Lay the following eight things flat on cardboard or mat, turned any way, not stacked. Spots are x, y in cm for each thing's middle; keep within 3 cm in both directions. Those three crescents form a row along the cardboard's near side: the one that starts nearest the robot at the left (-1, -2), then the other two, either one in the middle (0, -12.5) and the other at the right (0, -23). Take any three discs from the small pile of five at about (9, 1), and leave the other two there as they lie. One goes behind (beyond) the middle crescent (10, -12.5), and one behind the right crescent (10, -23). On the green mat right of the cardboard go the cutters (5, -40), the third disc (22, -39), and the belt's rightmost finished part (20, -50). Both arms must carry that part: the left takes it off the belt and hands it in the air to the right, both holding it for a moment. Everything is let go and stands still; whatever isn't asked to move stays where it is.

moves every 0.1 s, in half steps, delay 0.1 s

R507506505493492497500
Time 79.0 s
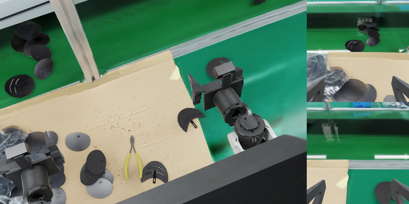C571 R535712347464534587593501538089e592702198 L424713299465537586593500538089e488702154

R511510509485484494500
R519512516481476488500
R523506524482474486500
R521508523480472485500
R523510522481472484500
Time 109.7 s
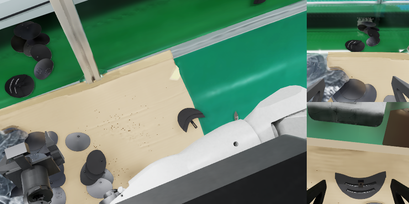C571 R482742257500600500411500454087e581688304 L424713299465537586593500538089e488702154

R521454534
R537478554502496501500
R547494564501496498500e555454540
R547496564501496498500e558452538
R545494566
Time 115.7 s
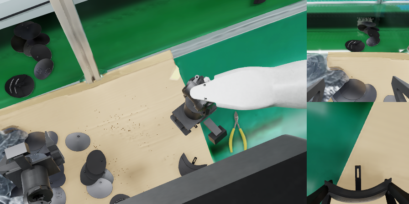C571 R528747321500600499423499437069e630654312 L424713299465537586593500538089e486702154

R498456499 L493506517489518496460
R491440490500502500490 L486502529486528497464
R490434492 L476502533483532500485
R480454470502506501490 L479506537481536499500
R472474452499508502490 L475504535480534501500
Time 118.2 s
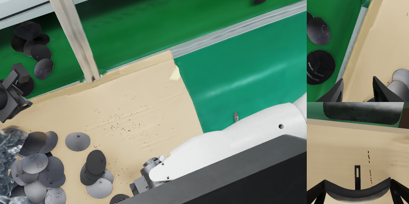C571 R504746274501600499411500455086e606680306 L414726331534590528563500423039e391674207

Re505510487 L435502571475574546500e492436659
L440502573477576547500e500438655
R501502496 L440500573479574547500e506442645
L442498574483572547500e510446636
L447500571486568544500e516452621
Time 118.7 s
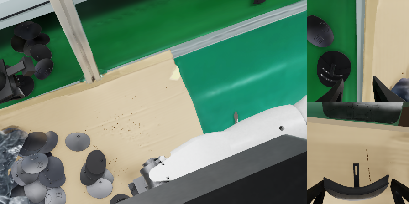C571 R503746274500600500410500455087e606680305 L408729338522597509534501406039e390667225

L456502566491560539500e517462602
L469498554495542528500e516472573
L488500536499520513500
L501510513501506503500
L495520502
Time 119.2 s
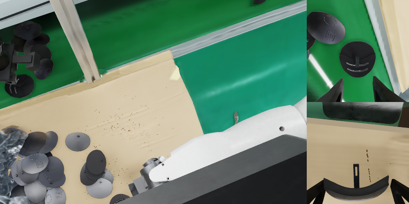C571 R503746274501600500411500455087e606681304 L402731349503600500500500400039e393662242

L494522498499502504500
L498520499
L503518503501504503500
L504516506
L502512501
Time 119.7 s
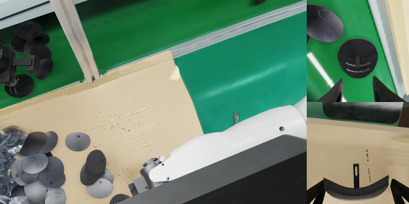C571 R503746274501600500411500455087e606681304 L400735349500600500499500400039e394662242

L500508500
L500504500
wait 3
R500484500 L502518501
R500466500 L504536500
R498456499 L506542496497498501500
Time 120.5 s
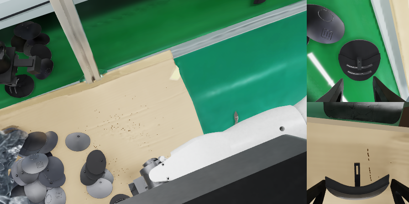C571 R503745274501600500411501455087e606681305 L400737350500600501499501400039e395663243

R497460501 L507538494
R499468502 L504526500
R502478501 L499514502
R502482501e497484518 L497510501
R502484501e496482520 L500510500
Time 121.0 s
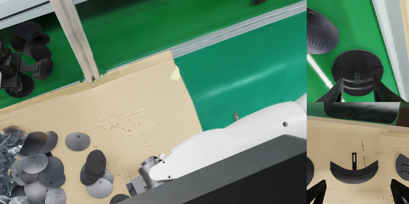C571 R502737273500600500411500455087e605679306 L401744349500600499500499400039e397666244

R500480506 L500510500
R501482503 L501512498
R502484501 L501514498
R502486501 L501512498
R501490503 L500508500
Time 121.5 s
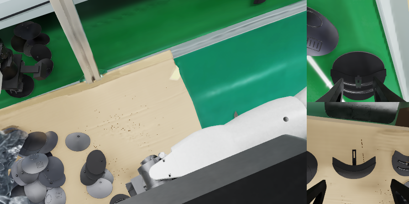C571 R502733273500600500411500454087e604677309 L401746349500600500500500400039e398666244

R501494503e498486514 L500504500500500500467
Re498486514 L500500500500500500467
R500498504 L500500500500500500480
hold
hold
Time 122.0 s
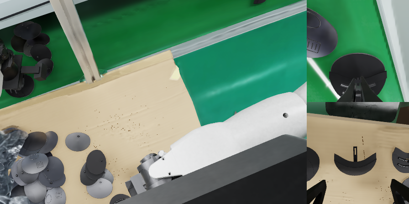C571 R502732274500600501411501454087e604675311 L401747349500600499500499400007e398666244

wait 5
R501492518494506498500 L500478500
R505484536489514496500 L500454500
R503474562487520495500 L503434497500502500500
R505472573486522492500e514452534 L499422497501502503500
R508474572483524493500e515446538 L510432485502512505500
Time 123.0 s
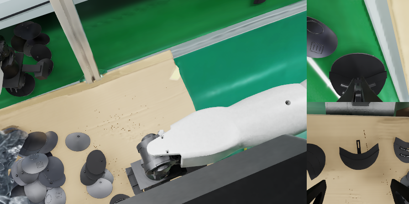C571 R503728280503599490407499464087e606672313 L403741348499600498497498400007e396665243

R505470579487524495500 L527446470501522507500
R506470580487524495500 L541466456501528507500
R508474572484524496500 L545486447501530509500
R509474568483524495500e517456522 L546494445502530512500
R508474570483522495500e516452524 L548492446502530512500
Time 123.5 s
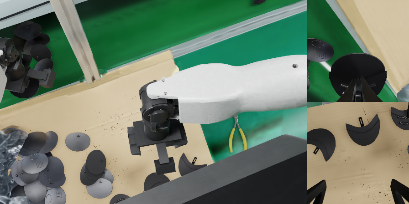C571 R504721296503596473401499484087e610662319 L412730341493600502478501402007e390661236

R505468579486522498500 L551488449503532510500
R502466581485524500500 L551486454503532510500
R508472570483524500500 L554486462503534510500
R508476570483524500500e514466512 L559488466505534509500
R509476568483522500500e512464513 L563486472505534509500
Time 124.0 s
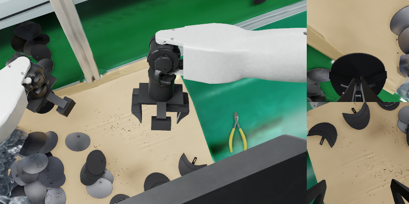C571 R505713312497590457400499505087e614655322 L426728331485599508451500413007e386660230

R506470576484524502500 L564484476507534509500
R503466577485524505500 L566486481507536509500
R506470571484524502500 L569484485508536507500
R507476563484520502500 L568482491509534506500
R506478559486518503500e505478509 L569482494510534506500
